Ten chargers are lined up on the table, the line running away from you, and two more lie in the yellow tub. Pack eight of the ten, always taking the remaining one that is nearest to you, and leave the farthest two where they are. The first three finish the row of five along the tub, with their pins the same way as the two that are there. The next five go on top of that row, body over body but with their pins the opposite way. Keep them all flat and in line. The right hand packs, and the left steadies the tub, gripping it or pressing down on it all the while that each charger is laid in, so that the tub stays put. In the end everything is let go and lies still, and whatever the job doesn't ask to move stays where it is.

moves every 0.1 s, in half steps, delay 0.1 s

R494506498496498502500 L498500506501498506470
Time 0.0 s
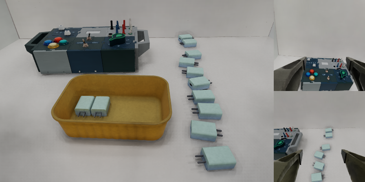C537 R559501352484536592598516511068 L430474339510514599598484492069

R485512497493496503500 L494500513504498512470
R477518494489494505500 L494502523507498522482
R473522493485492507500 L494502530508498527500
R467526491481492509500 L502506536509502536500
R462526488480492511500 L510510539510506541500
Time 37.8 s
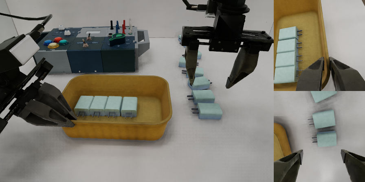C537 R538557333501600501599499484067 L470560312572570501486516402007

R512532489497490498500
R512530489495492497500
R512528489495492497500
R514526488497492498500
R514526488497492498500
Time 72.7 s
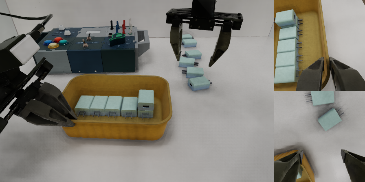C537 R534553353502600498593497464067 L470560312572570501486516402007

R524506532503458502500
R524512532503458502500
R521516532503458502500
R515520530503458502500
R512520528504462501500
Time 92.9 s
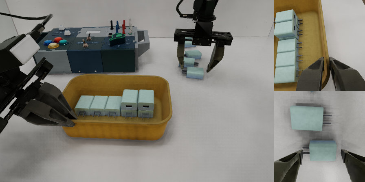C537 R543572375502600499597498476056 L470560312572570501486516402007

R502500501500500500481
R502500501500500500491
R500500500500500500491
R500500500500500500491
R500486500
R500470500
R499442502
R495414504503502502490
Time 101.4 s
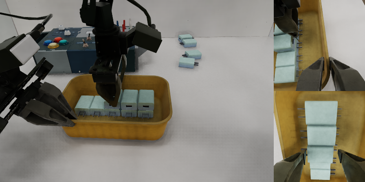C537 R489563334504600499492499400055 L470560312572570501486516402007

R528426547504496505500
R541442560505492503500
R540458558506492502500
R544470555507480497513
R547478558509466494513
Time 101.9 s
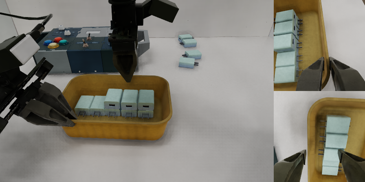C537 R496554343505600500498500400057 L470560312572570501486516402007

R553484560509460491508
R557486562510460490500
R558488563511460491500
R557486562511460491500
R556486564511460491500
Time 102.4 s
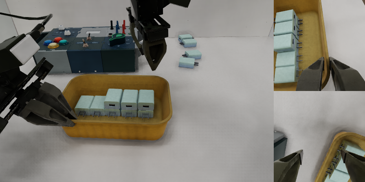C537 R508553356511599507530503405067 L470560312572570501486516402007

R557486562511460491500
R557486562511458491500
R556486564511458491500
R557486565511460491500
R556486564511460491500
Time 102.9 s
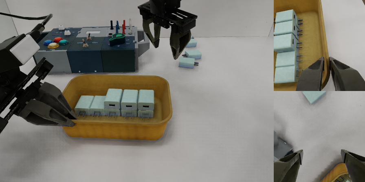C537 R522553370516597517563503422067 L470560312572570501486516402007

R556484564511458491500
R556484564511458491500
R554488565513460492500
R554492565513460492500
R550504557511460491500
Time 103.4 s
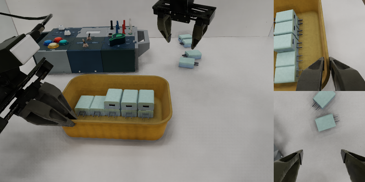C537 R533553382516595526583501444067 L470560312572570501486516402007

R543516547510466492500
R532520537507474493500
R520528524505482496500
R511530515502488497500
R505528511502490497500
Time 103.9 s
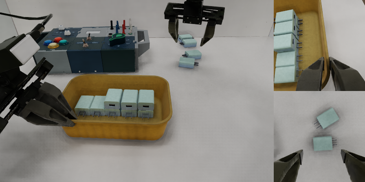C537 R540557390514593534593499464067 L470560312572570501486516402007

R504524508501494498500
R504518508503494500500
R505518506
R506516509503496500500
R506516509503496500500
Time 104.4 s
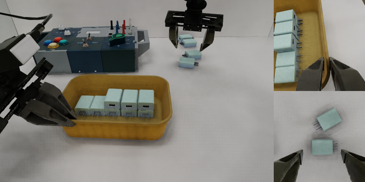C537 R540561391513593535595499468067 L470560312572570501486516402007

R504514508
R504510505
R502504504
hold
hold
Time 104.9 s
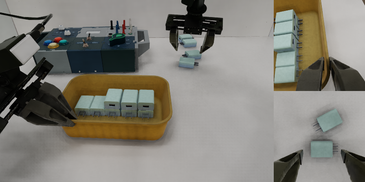C537 R541563392513592536595498469067 L470560312572570501486516402007

hold
R500510500
R498516499500498500500
R500522500
R500522500
R499518502
R502516501
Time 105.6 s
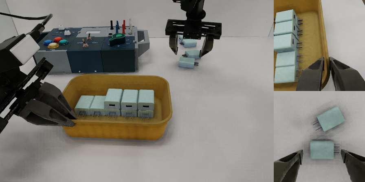C537 R541567392513592536596498471067 L470560312572570501486516402007

R500516500
R502514501
R500512503
R500512503
R499508502
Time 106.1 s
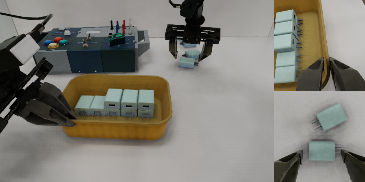C537 R541570392513592536596498471067 L470560312572570501486516402007

R498504503
R499500502
hold
hold
hold
R499498502502500501470
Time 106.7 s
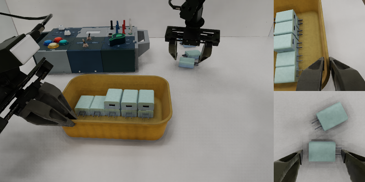C537 R541571392513592536596498470067 L470560312572570501486516402007

R499498502500500500470
R499498502501500498481
R499498502500500500491
R500498503500500500491
R499498502500500500491
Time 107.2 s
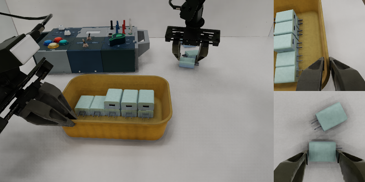C537 R541571392513592536595498470047 L470560312572570501486516402007

R499482502
R499466502
R496436502502498501490
R494408505504496501490
R487404501503480502490
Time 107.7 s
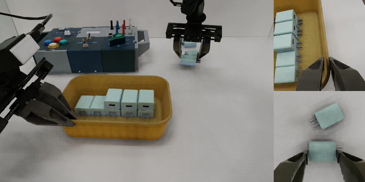C537 R542566391514593535596497471047 L470560312572570501486516402007

R479410495503466502490
R470424487505460503490
R469438478503458502490
R461452472502456504490
R454460468502456504490
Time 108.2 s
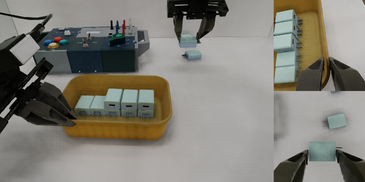C537 R537551389504593538600497498047 L470560312572570501486516402007

R449468464502456504490
R448476463503456502490
R446482462502456504490
R444488461502454504490
R446490462502454504490
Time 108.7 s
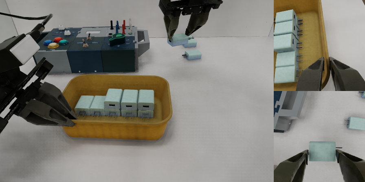C537 R525547380488593536593497538047 L470560312572570501486516402007

R446492462502456504490
R444490461502456504490
R446490459500456503490
R446492459500456503490
R448492459500456503490
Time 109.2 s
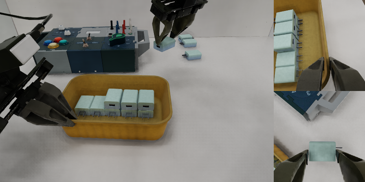C537 R515547372477592530576497565047 L470560312572570501486516402007

R448492459500456503490
R447494458500456503490
R447494458500456503490
R446492459499456504490
R444494461499456504490
